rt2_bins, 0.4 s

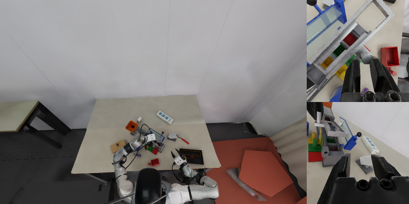R 273 -157 144, 87 47 -14, 48 -77 42, 33. L 319 10 138, 6 -53 -84, -98 -20 6, 14. Camera -47 -39 1093, 65 4 -76, 3 -100 -3

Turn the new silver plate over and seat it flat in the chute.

0 133 105 123 147 178 116 153 138 123 119 180 131 130 255
